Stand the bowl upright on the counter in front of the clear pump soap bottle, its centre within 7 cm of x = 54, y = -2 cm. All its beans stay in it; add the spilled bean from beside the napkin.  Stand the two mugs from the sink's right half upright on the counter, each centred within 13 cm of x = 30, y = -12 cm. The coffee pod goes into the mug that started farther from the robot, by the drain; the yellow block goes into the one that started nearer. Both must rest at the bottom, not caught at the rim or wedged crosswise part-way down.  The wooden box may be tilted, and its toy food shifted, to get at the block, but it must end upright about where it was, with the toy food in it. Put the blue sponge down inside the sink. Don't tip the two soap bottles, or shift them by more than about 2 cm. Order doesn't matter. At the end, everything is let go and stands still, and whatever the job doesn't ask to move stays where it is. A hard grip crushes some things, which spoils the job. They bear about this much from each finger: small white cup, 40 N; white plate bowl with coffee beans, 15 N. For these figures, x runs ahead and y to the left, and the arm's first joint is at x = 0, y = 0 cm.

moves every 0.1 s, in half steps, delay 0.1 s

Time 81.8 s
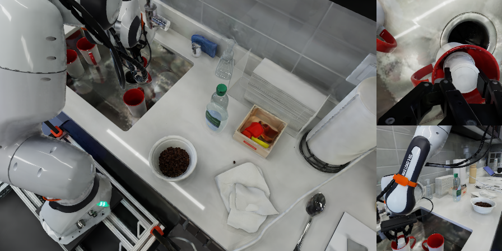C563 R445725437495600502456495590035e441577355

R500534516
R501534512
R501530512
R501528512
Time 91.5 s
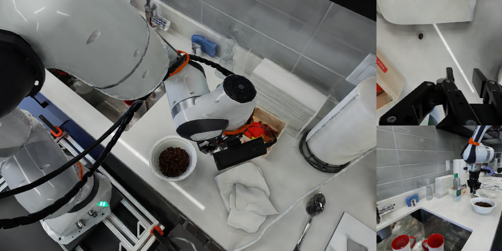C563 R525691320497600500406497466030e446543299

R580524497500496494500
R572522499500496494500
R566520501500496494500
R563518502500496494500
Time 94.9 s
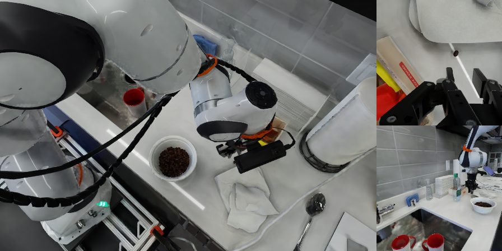C563 R538695320500600500407500464030e456548306

hold
R511510487500496500500
R518522474500492500500
R522536473500492500500
R523546477
R522546488
R520548497
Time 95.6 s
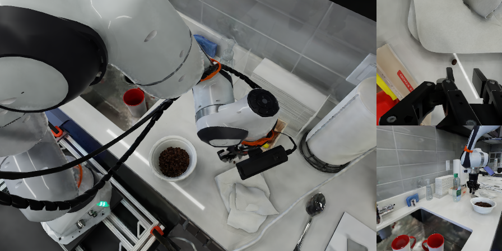C563 R539698316500600500407500462030e458549306

R521546503
R522542505
R521540503
R519536501
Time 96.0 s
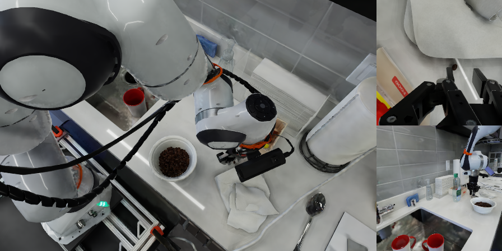C563 R539702316500600500408500462030e461551308

R519532501
R517530502
R517526502
R517524502
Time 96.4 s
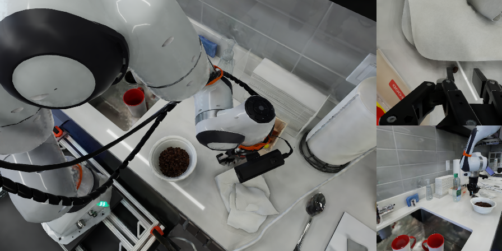C563 R538704316500600500408500462030e462552308

R517524502
R517524502
R517524502
R517524502
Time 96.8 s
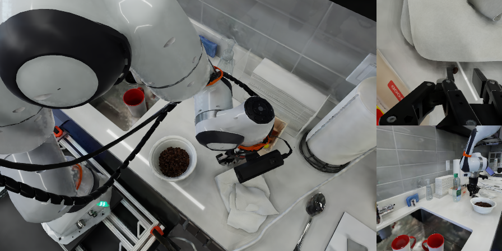C563 R538704316500600500408500462030e462552309

R517524502
R517524502
R517522502
R517522502
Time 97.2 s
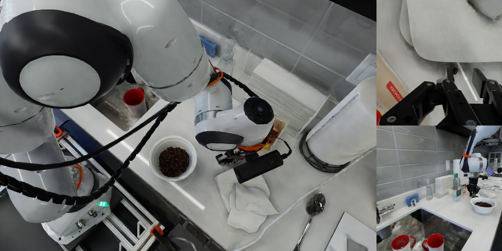C563 R538705316500600500408500462030e463553309

R517520502
R519520501
R516518500
R512514499
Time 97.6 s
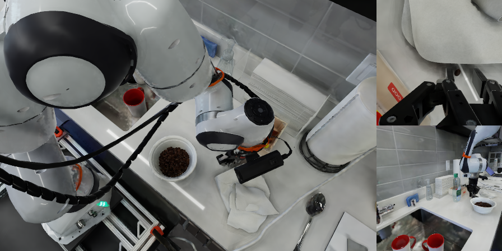C563 R540706316500600500408500461030e464553309

R506508500
R500508500
R498508499
R496508499
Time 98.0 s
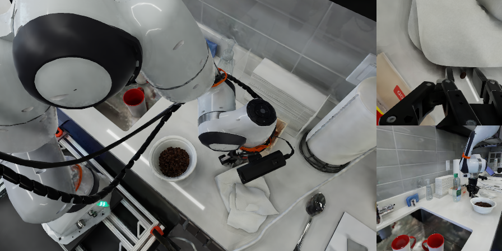C563 R541706316501600500408501461031e465554310

R496508499499500502470
R496508499499500502470
R496510499499500502472
R493504498499500502481
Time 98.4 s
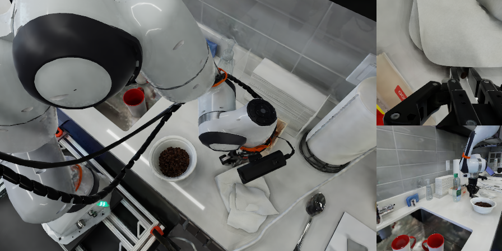C563 R541706316501600501408501461010e465554310

R500500500500500500500
R500500500500500500504
hold
hold
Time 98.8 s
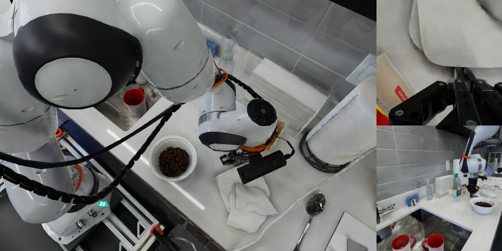C563 R542706316501600501408501461011e465554310

hold
hold
R498490499500500500489
R498482499500500500489
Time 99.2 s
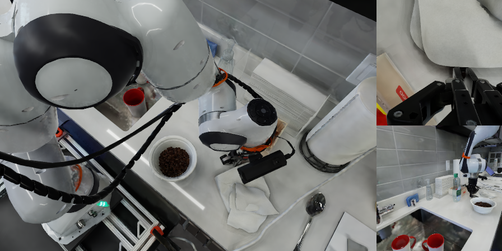C563 R542706316501600501408501461009e465554310

R498462499500500500491
R498444499500502500493
R470418498497508503493
R442396499494516508493
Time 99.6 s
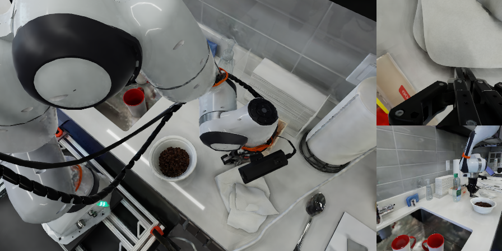C563 R543704316501600500408501461007e463553308

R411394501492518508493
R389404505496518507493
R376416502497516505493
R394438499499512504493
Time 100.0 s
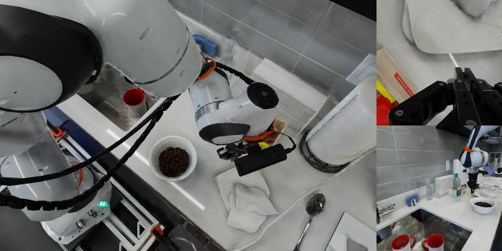C563 R534693316498600495405497468007e454547304

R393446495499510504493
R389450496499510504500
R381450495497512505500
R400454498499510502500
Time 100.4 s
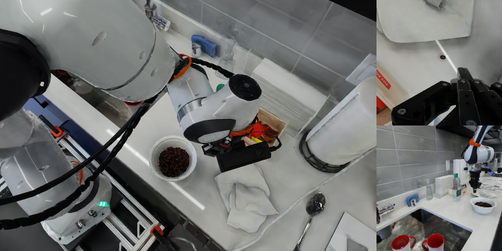C563 R522689315496600493404494472000e445543297

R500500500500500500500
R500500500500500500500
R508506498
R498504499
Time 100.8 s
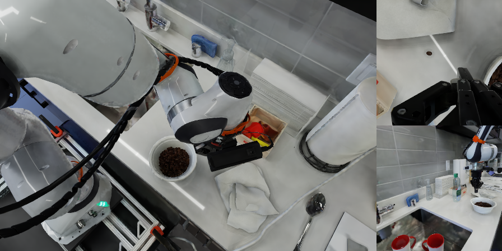C563 R520688315495600493404493473000e441542294

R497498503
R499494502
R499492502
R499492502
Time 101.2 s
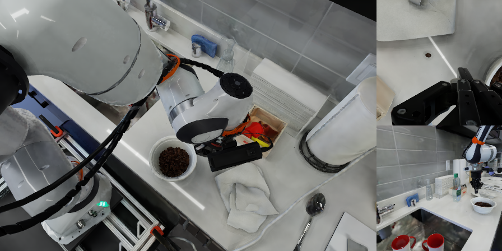C563 R519689315495600493404493472000e442542295

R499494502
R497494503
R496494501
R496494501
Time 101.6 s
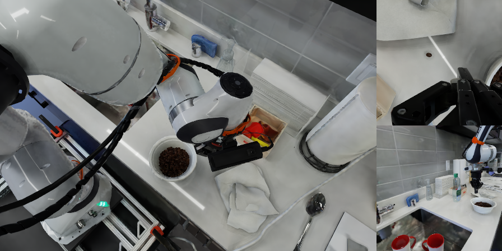C563 R520689315495600493404493472000e442542295

R498494501
R519510501505486497521
R541526499509472495521
R556544500511460495520
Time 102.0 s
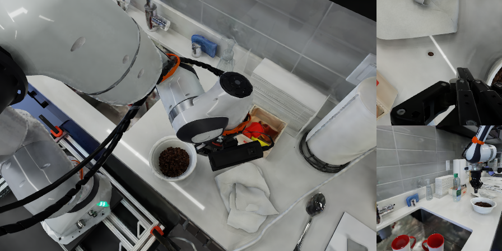C563 R521688316497600495405496468011e443542296

R563560496511456495511
R552558492505466497500
R543560491500476500500
R534560495498486501500
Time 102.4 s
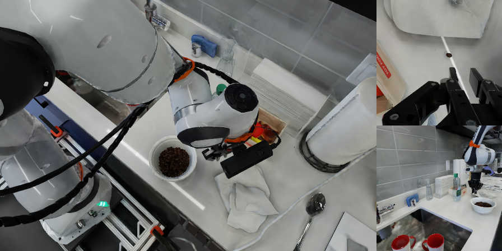C563 R528693316500600500412500453022e448544300

R525550500498490501500
R518550499499494502500
R514548498
R512546497
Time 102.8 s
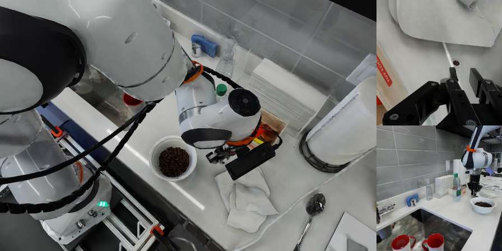C563 R530698316500600499413500451022e453547304

R512538497
R507536496
R505536497
R504532499
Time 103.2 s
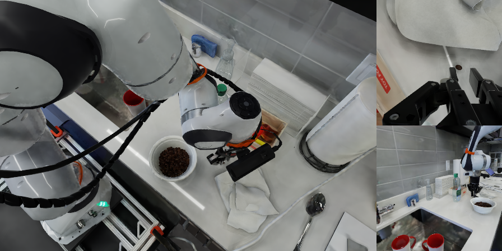C563 R531701316500600499413500451022e456548306

R503530497
R503528497
R503526497
R503526497
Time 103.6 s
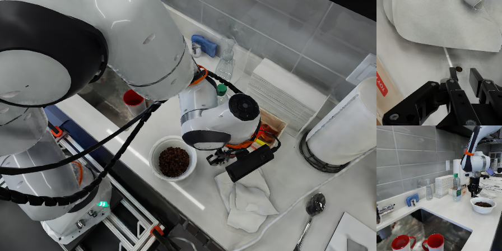C563 R530702316500600499413500450022e457549307

R504526499
R504524499
R504524499
R503524497
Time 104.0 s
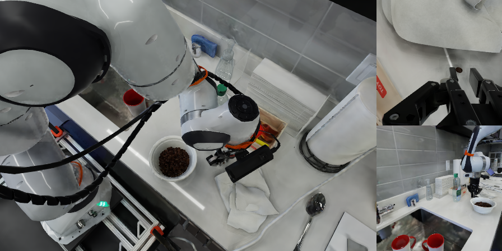C563 R530703316500600499413500450022e457549308

R503524497
R503522497
R504522499
R504520499
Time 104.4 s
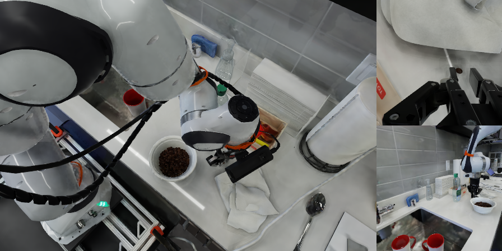C563 R530704316500600499413500450022e458550308

R504520499
R503518497
R501514498
R502508499
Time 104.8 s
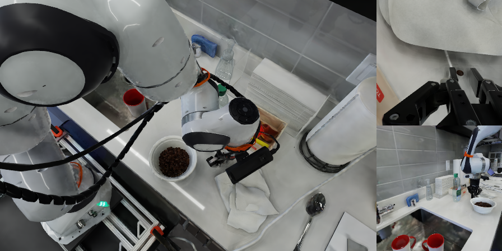C563 R531706315499600499414499450022e459551308

hold
R500500500
hold
hold
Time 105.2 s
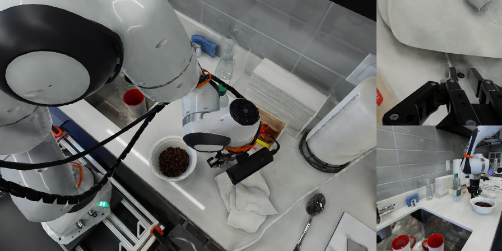C563 R531706315500600499414499449022e460551309

hold
hold
hold
R498500501500500500478
R498500501500500500478
